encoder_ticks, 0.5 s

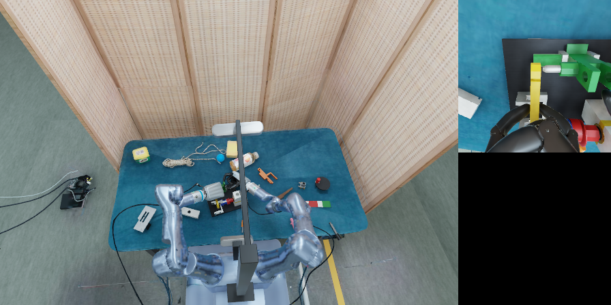R joints 61 -112 9 -42 -82 41 62, 462 38 82, -24 97 0, 97 24 1, 25, tips -31 99 111, -51 117 133, -52 87 95, -55 85 65, -70 83 53. L joints -83 -93 45 -73 68 75 13, 400 94 63, -8 -2 -100, 25 -97 -1, 9, tips 18 102 108, 43 108 134, 38 76 82, 48 74 63, 62 70 51. Camera -181 36 1406, 54 -2 -84, -6 -100 -1
2741,776,2149,1568,1110,2513,2751,25,-31,99,111,-51,117,133,-52,87,95,-55,85,65,-70,83,53,1099,986,2554,1216,2822,2904,2192,9,18,102,108,43,108,134,38,76,82,48,74,63,62,70,51

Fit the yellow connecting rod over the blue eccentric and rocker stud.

2741,776,2149,1568,1110,2513,2751,22,-31,99,111,-51,117,133,-52,87,95,-55,85,65,-70,83,53,1092,982,2548,1218,2815,2895,2191,0,18,102,109,43,107,134,38,76,82,48,74,63,62,70,51
